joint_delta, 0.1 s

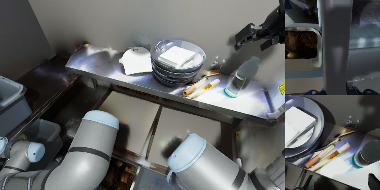R joints 45 -101 42 -52 -69 -43, 374 -356 733, 50 0 -87, 2 -100 1, 87. L joints -5 -69 -142 -55 74 282, 233 588 121, 29 5 -96, 29 95 14, 11. Camera -91 1 974, 69 0 -72, 2 -100 2

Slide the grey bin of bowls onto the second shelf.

R500500500500500500501 L502494490522498505489
